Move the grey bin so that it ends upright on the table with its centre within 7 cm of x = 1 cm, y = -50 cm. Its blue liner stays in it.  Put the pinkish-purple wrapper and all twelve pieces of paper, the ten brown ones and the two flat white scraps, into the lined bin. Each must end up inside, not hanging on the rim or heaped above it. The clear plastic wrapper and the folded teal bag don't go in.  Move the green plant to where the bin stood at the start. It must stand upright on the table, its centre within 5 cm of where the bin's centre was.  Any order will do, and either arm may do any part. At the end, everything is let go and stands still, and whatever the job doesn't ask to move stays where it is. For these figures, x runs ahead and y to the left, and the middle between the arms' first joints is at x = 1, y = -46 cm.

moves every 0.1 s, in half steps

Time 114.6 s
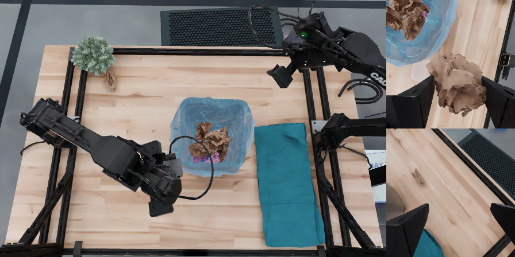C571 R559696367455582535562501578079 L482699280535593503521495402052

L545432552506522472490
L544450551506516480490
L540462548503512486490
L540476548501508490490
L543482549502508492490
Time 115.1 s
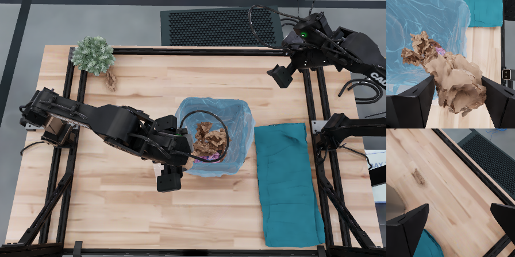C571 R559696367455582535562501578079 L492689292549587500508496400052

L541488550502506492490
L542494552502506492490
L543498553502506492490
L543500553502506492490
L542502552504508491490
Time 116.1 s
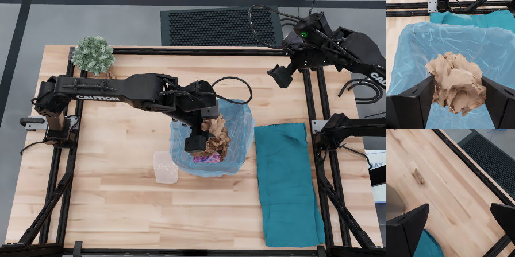C571 R559696367455582535562501578079 L512696316561579497496499400052

L512538511503506493526
L504510502501504497526
L501494502499500498523
L500498500500500500506
hold
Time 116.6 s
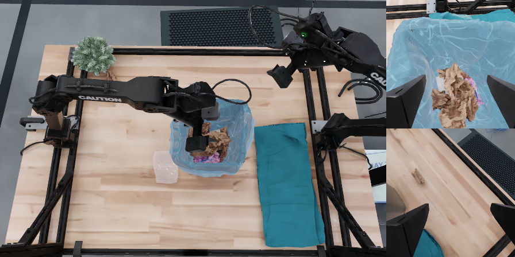C571 R559696367455582535562501578079 L513699317563578496494500400077

hold
hold
L491464508
L484430515
L465422534501490497500
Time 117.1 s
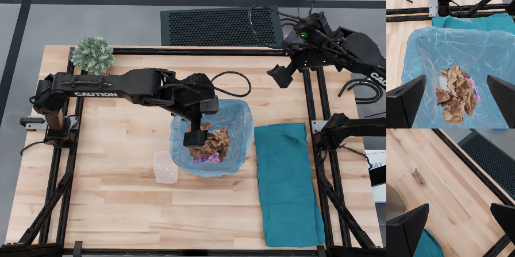C571 R559696367455582535562501578079 L511693318563578496494500400077

L451436545500484496500
L444448554500482496500
L444446554501482497500
L443444555502484496500
L441446553500484496500
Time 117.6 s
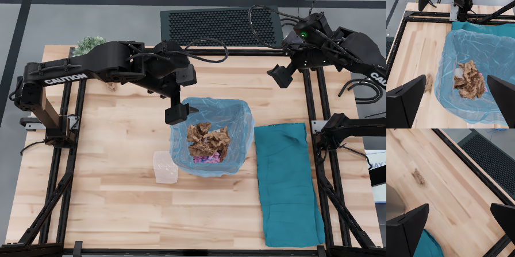C571 R559696367455582535562501578079 L497676332566575506509500400077

L443446555500484496500
L444444554501484497500
L465466531501490497500
L488488510
hold
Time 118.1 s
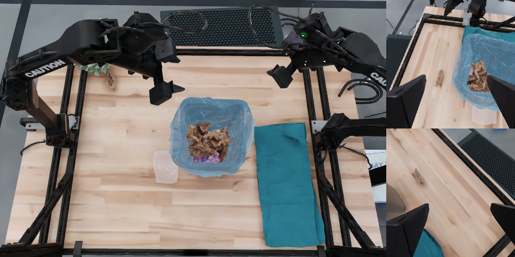C571 R559696367455582535562501578079 L488668341567573512518500402077

hold
hold
L506514506502502503500
L523556528504508510500
L538610556505516518500
L541656580503524524500
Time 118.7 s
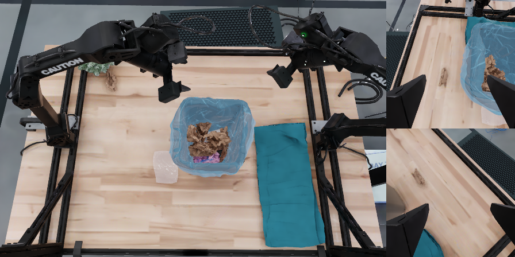C571 R559696367455582535562501578079 L493683348561579509511503401077

L526682590502526525500
L505688591499528522500
L486674580496526517500
L476640560495520510500
L481586533496512505500
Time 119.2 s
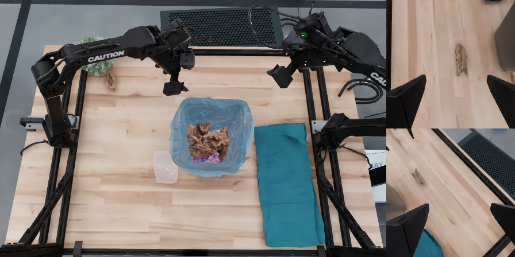C571 R559696367455582535562501578079 L492721367549587496491501400077

L490534511
L499506503
hold
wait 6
L511524488500506500500
L523548476500512500500
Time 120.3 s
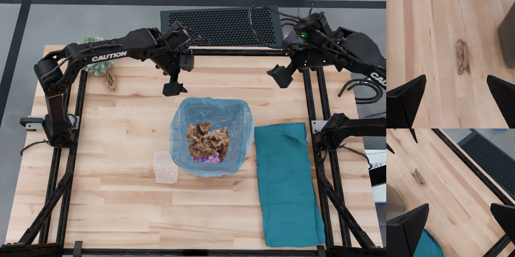C571 R559696367455582535562501578079 L491727368549587494488500401077

L530562469500516500493
L530562472500516500493
L533560481500508500494
L535564488
L537562491
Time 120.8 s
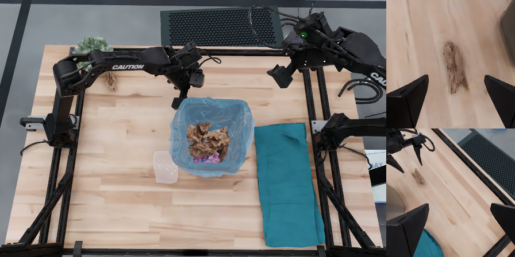C571 R559696367455582535562501578079 L500743361548587489478500402070

L535560492
L531552492
L526542496
L513524499500500500460
L504508500500500500460
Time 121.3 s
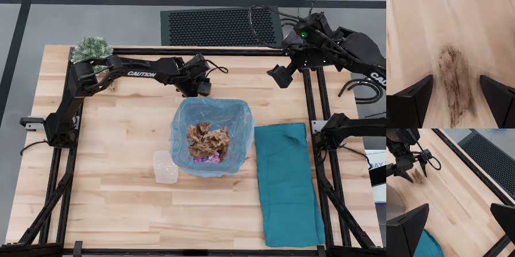C571 R559696367455582535562501578079 L506755360548587489478500402049

L501500502500500500460
L501498502500500500461
L500500500500500500473
L499500498500500500481
L499502498500500500481
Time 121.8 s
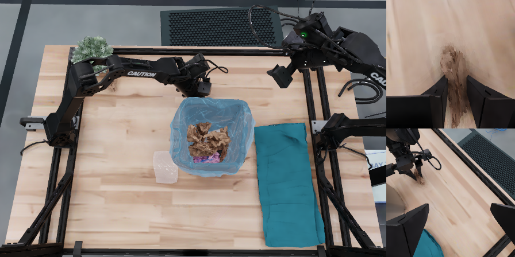C571 R559696367455582535562501578079 L506754360548587489478500402020

L500500500500500500481
L480466506
L460432508
L450414510
L449414509
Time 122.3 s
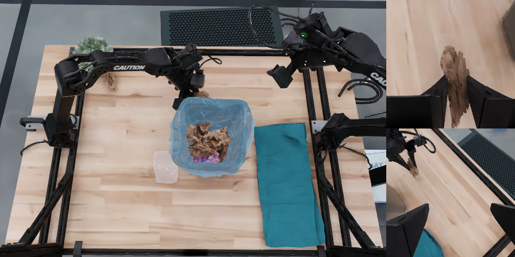C571 R559696367455582535562501578079 L499741362548587489479500402020

L468450506
L489484502
hold
hold
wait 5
L503458489499498498490
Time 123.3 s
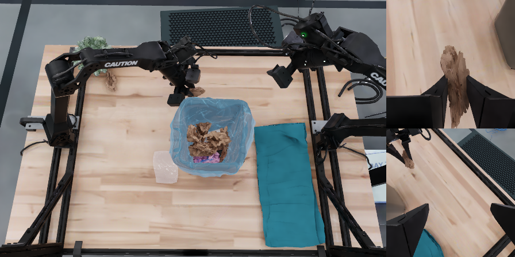C571 R559696367455582535562501578079 L496736362548587489479499402020

L507416477500496496490
L511390472499494491490
L509392473499492491490
L506394472500492493490
L508392471500492493490
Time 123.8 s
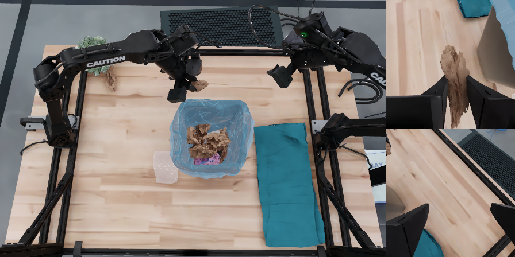C571 R559696367455582535562501578079 L498714356553584491484500401020

L509394466497494492490
L509398461497494492490
L511416450497494492490
L515432441500494493490
L516456435500496496490
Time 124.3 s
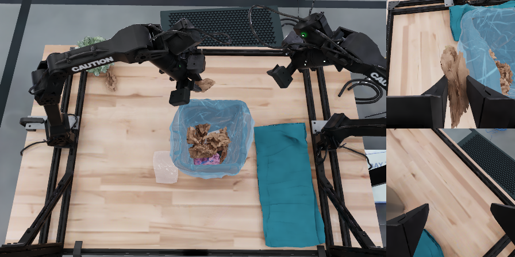C571 R559696367455582535562501578079 L502690343559581493489500401020

L515472438501496497490
L515488438
L515492438501498497490
L516496435
L516498435498498497490
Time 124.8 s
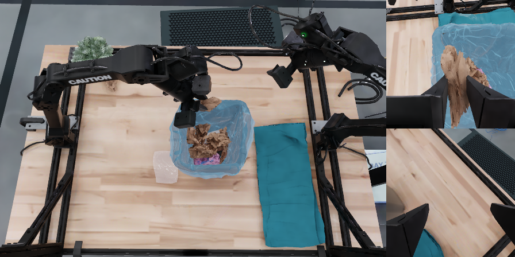C571 R559696367455582535562501578079 L506688329560580494490500400020

L514502437
L515508438500496496490
L514522444
L515536448
L513548461501498497490
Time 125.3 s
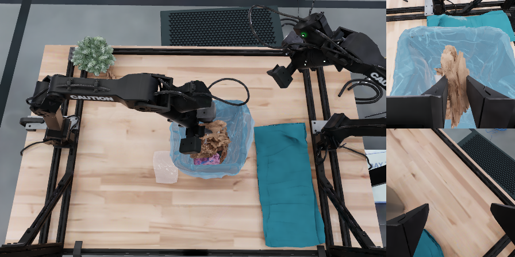C571 R559696367455582535562501578079 L509693313562578495492500400020

L511556472500496496490
L506536487499498498526
L502508496499500498526
L500494500499500498522
L500498500500500500506
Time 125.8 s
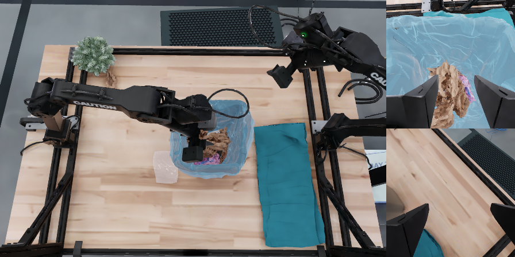C571 R559696367455582535562501578079 L511699310563578496494500400044

hold
hold
hold
L488466496
L479430492
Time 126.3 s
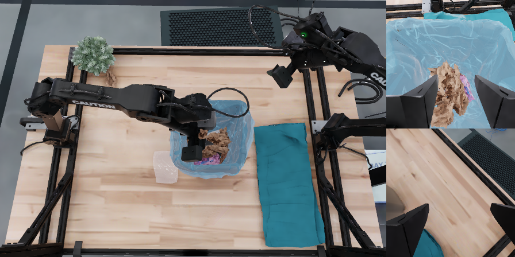C571 R559696367455582535562501578079 L509695310563578496494500400045

L456422483501506497509
L437436476500512496509
L428446472500514496512
L427448470498514497507
L427446470500512496511
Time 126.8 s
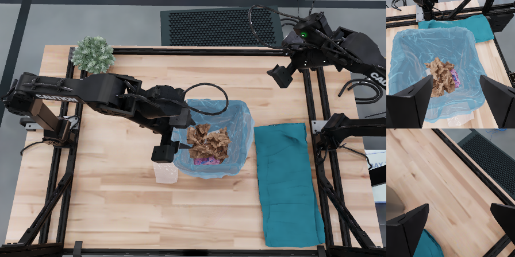C571 R559696367455582535562501578079 L494679303565575489484499401060

L427448470501512497508
L427446470501512497511
L426446473499512498508
L456468483499508498505
L487488494
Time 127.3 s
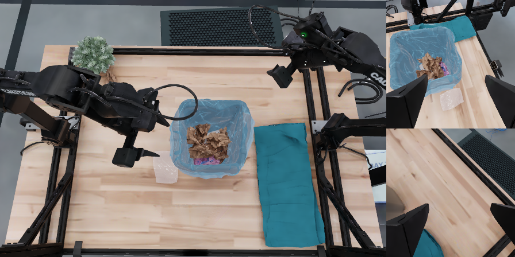C571 R559696367455582535562501578079 L479668297565574483476500403072

hold
hold
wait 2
L499506498
L501520494496494505500
L501540490494488513500
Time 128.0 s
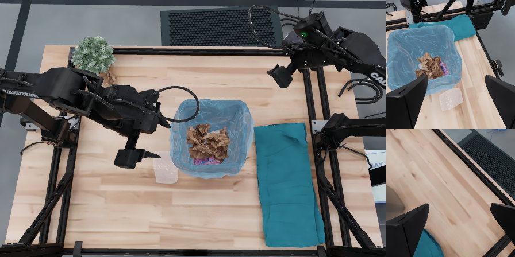C571 R559696367455582535562501578079 L479669297565574483476499403072

L500560486490482518500
L498580482489476524500
L493592478489472528500
L486602478490468530500
L480610480492462529500
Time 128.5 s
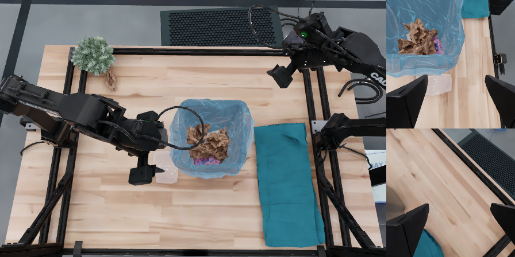C571 R559696367455582535562501578079 L477692292549586490502487401072

L474614481495460529500
L464614485497460528500
L458610489500460526500
L455604493502462522500
L454596498506464520500
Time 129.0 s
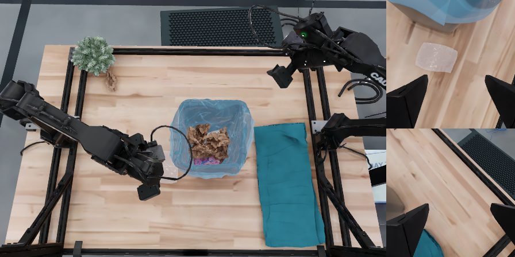C571 R559696367455582535562501578079 L468717288532595502535490407072

L453584501507466515500
L455572504507470512500
L461558506508476509500
L471540506506482506500
L483524506504488502500
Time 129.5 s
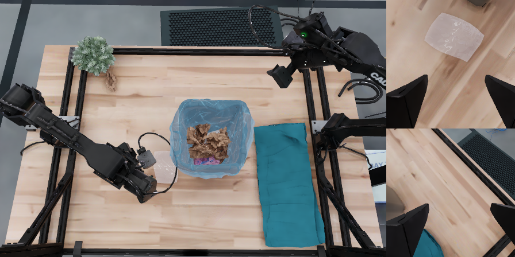C571 R559696367455582535562501578079 L458733290521597514556500417072

L494510502
hold
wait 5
L500498504
L506496517500496500500
L512496535500492500500
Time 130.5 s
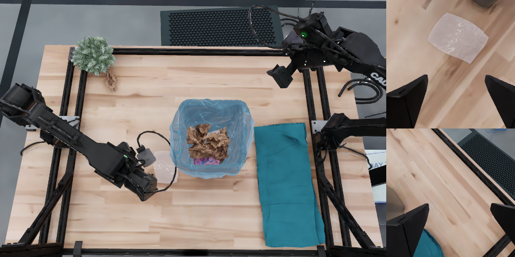C571 R559696367455582535562501578079 L458734292520597515560500420072

L517492553499488498500
L519490568501484497500
L520488584500480496500
L515486599502478496500
L511484611502476496500
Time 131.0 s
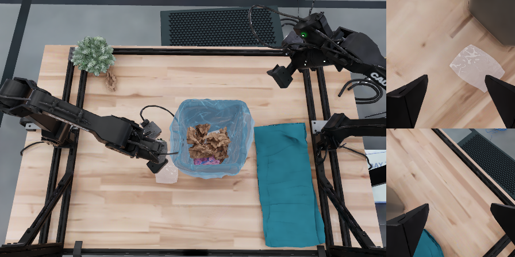C571 R559696367455582535562501578079 L462732309520596518571499429072

L503482621502474496500
L491482631504470495500
L479482636504468495500
L466480637506468494500
L452478637507468496500
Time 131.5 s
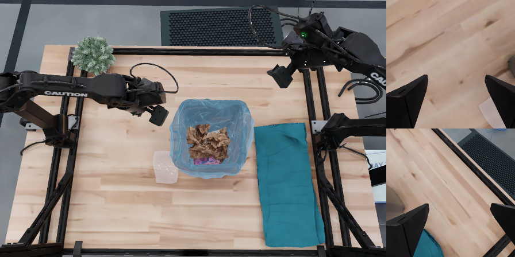C571 R559696367455582535562501578079 L458726346518594528588498452072

L438478631507466496500
L427480624507466496500
L415480617508466497500
L408478605509468499500
L401480591509468499500
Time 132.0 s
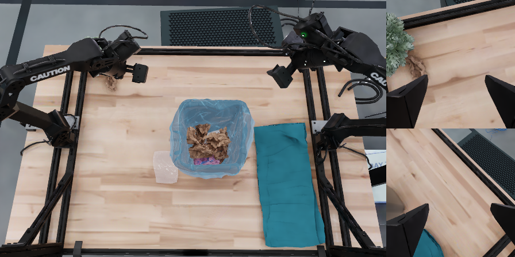C571 R559696367455582535562501578079 L437721375510592538598498480072

L398482578509468499500
L400482566510470501500
L404484554508474502500
L410486540507476503500
L418488531506478501500
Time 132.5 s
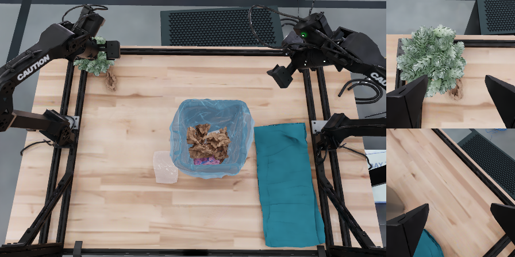C571 R559696367455582535562501578079 L413717389499589546600499504072

L430490520506482501500
L442492513504486502500
L460494508504490502500
L475496506501494502500
L492498503
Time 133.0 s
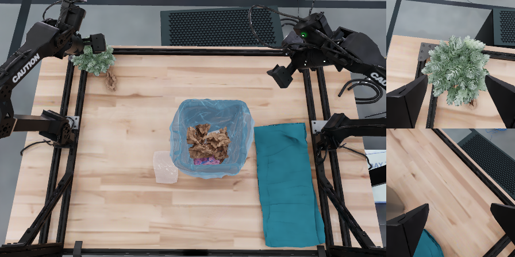C571 R559696367455582535562501578079 L402715392493587548599500513072

hold
hold
hold
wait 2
L497526514502500499506
L495550529502500499506
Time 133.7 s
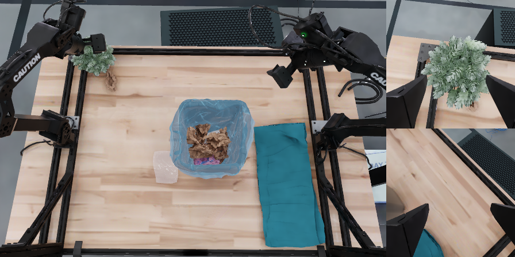C571 R559696367455582535562501578079 L402717393493587548599500513074

L495558534500500500506
L498550530
L498546527
L497546525
L497544525
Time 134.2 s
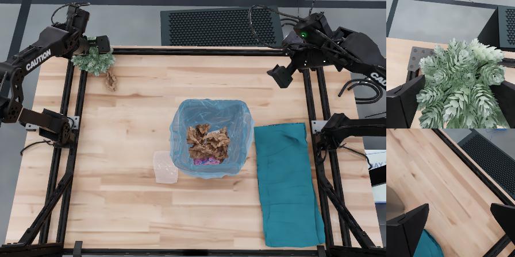C571 R559696367455582535562501578079 L401730401494587549599500513079

L497544525
L498544523
L497544521
L496530509498500501460
L494516499498498501460
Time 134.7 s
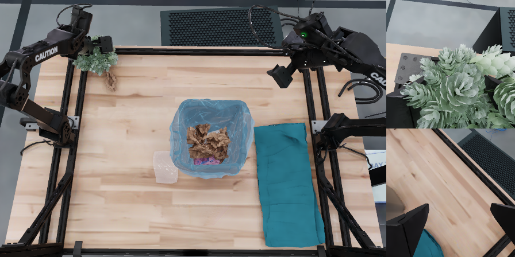C571 R559696367455582535562501578079 L401738407494587550599499513059

L498506497498500501460
L498504497498500501460
L498506497498500501461
L498504497498500501466
L498504497498500501466
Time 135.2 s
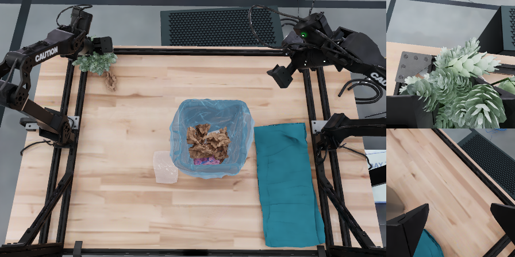C571 R559696367455582535562501578080 L401738407494587549599499513035

L499504498498500501466
L500480500
L499460498
L500436500
L501424502
L504444507
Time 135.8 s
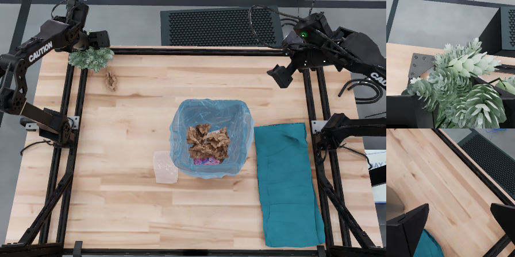C571 R559696367455582535562501578079 L400729405493588547599501514035

L503478505
L503494505
L503494505
L504492502
L502492503
L500494504
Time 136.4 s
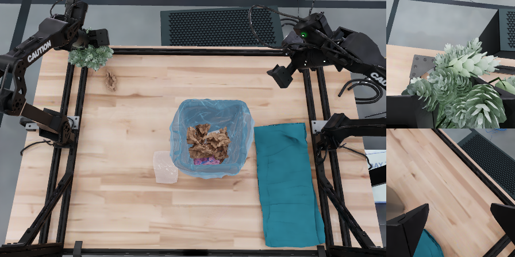C571 R559696367455582535562501578079 L400727406493588547599501513035

hold
hold
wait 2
L513496506500506500490
L549492514500522500490
L602490523497544499490
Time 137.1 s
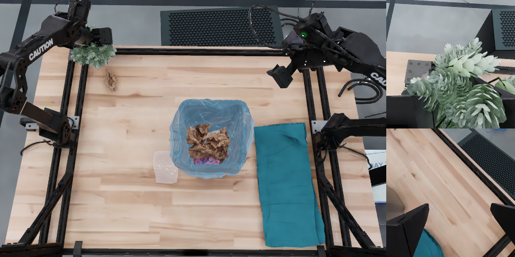C571 R559696367455582535562501578080 L407726408498588548600501504035

L650488524496564500490
L691488514496578500490
L720490493498588501490
L740494465500596500490
L741502433502598499490
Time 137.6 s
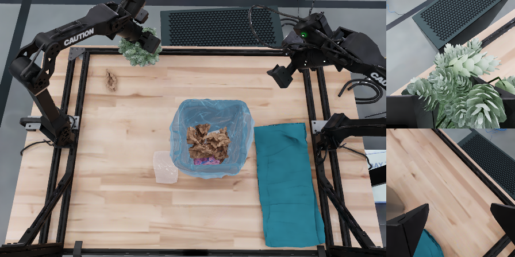C571 R559696367455582535562501578080 L459724406530589536577500436035

L727508407502594499490
L703510391502586496490
L666512388502572496490
L620514405502556496490
L570510439502534499490
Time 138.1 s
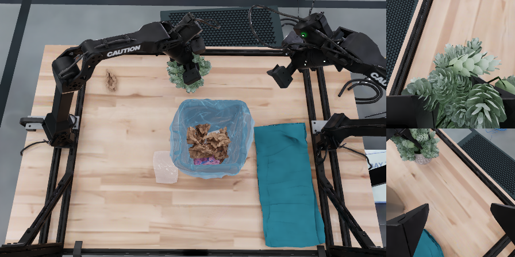C571 R559696367455582535562501578079 L500727383547587513526500403035

L526504477500512500490
L505500497
hold
hold
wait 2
L498520501
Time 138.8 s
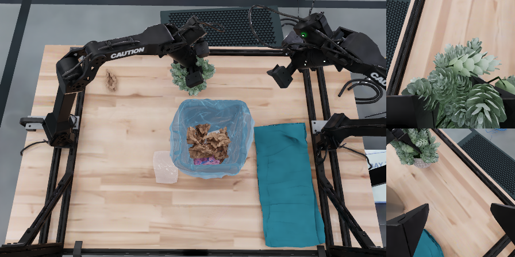C571 R559696367455582535562501578079 L503728380548587510521500402035

L501538502
L500546500
L500542500
L499524498500502500540
L499510498500502500540
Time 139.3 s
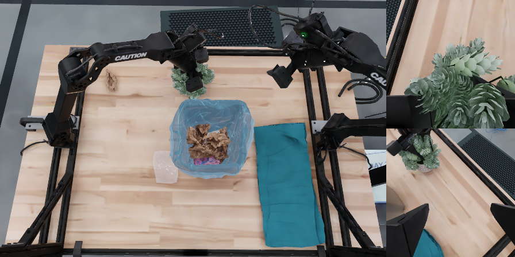C571 R559696367455582535562501578080 L503736380548587510521500402049

L499502498500500500540
L500504500500500500521
L499504498499500503507
L499504498
hold
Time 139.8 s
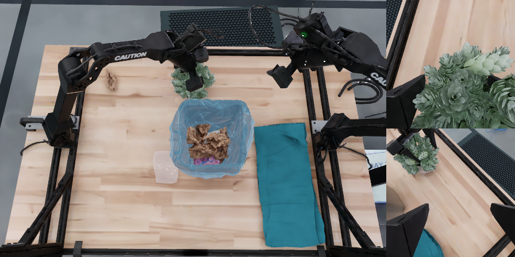C571 R559696367455582535562501578080 L503736380548587510521500402079

hold
hold
L486476497
L470452493
L454424491
